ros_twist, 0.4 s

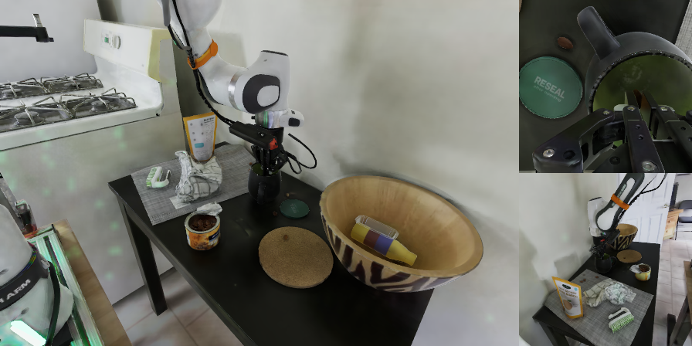R 603 10 82, 0 0 -100, -2 100 0, 11. Camera 108 -441 503, 61 60 -53, 72 -69 4

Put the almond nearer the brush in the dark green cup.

twist: {linear: {x: 0.003, y: -0.001, z: -0.001}, angular: {x: 0.00, y: -0.01, z: 0.00}}
gripper: {position: 0.024}
